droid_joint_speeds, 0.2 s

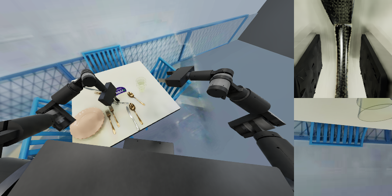R joints 159 -74 26 94 53 -55 20, 597 -66 231, 51 68 -53, -80 61 0, 86. L joints -122 -66 133 -102 -50 95 -141, 490 296 15, 2 -27 -96, 100 4 1, 24. Torso joints 503. Base. Head 6 54. Camera 152 8 609, 56 6 -82, 10 -99 0

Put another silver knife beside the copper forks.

[0.00, 0.00, 0.00, 0.00, 0.00, 0.00, 0.00, 0.00, 0.00, 0.00, 0.00, 0.00, 0.00, 0.00, -0.01, 1.00, 0.000, 0.000, 0.000, 0.00, 0.00, 0.00]
